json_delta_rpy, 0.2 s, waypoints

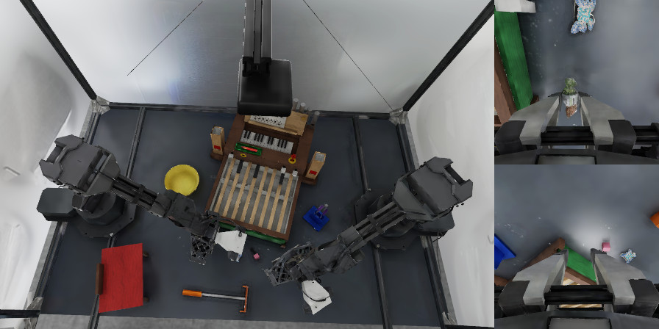R -156 -118 89, 17 12 -98, -55 84 0, 30. L -99 123 44, 1 1 -100, -97 23 0, 20. Camera -283 6 998, 43 0 -90, 4 -100 2

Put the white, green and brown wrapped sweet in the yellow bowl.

{"right": {"position": {"x": 0.4, "y": 2.1, "z": -0.7}, "rotation": {"roll": 0.0, "pitch": 0.0, "yaw": -0.1}, "grip": 0.49}, "left": {"position": {"x": 46.9, "y": 20.5, "z": 37.4}, "rotation": {"roll": -0.7, "pitch": 0.2, "yaw": 9.0}, "grip": 0.00}}
